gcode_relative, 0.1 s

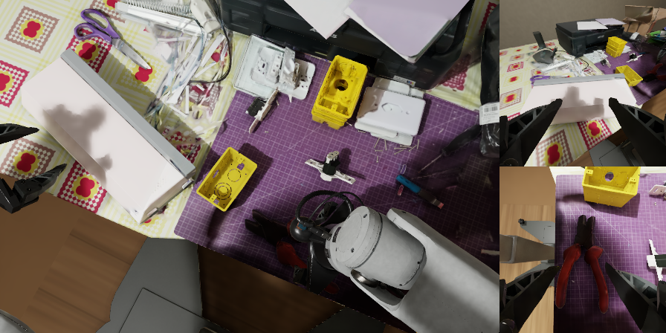R 310 -38 55, 0 30 -95, 100 3 1, 82. L 255 403 159, 74 -32 -59, -40 -92 0, 82. Camera 171 2 964, 24 11 -96, 43 -90 0

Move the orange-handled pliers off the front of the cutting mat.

T1 G91 G1 X-1.2 Y3.3 Z-7.2 A-0.1 B0.2 C0.5 S82.2
